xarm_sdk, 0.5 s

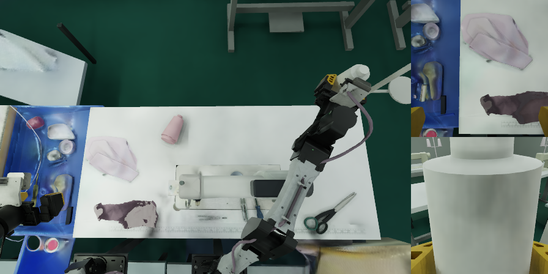R 583 -590 332, 84 -53 -8, -53 -85 0, 65. L 271 277 305, 46 0 -89, 0 -100 0, 94. Camera 296 -202 928, 22 3 -98, 0 -100 -3
right.set_servo_cartesian([583.2, -590.0, 332.2, 177.1, -85.5, -29.2])
right.set_gripper_position(592)
left.set_servo_cartesian([270.6, 276.7, 305.1, 179.9, -27.5, 0.2])
left.set_gripper_position(849)

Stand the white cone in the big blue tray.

right.set_servo_cartesian([583.4, -590.1, 332.1, 177.0, -85.7, -29.1])
right.set_gripper_position(218)
left.set_servo_cartesian([270.7, 276.7, 305.2, 179.9, -27.6, 0.2])
